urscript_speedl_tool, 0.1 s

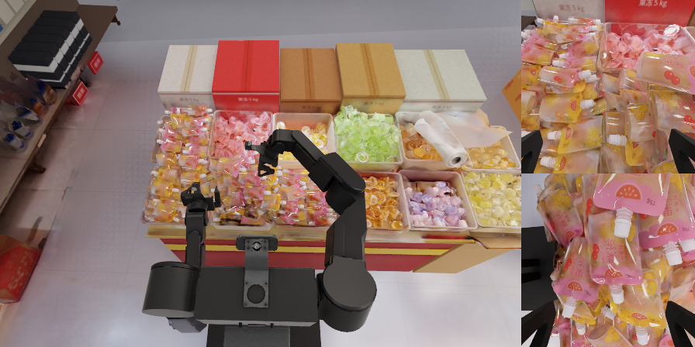R -21 1060 646, -41 91 -9, 7 13 99, 87. L -249 1083 557, 0 37 93, 100 -1 1, 99. Camera 1404, -2 87 50, 100 2 0

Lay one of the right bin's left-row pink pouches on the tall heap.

speedl(in_tool([-0.223, -0.037, -0.090, 0.15, 0.03, -0.70]), a=5) # right
rq_move(32) # right
speedl(in_tool([0.000, 0.000, 0.000, 0.00, 0.00, 0.00]), a=5) # left
rq_move(2) # left
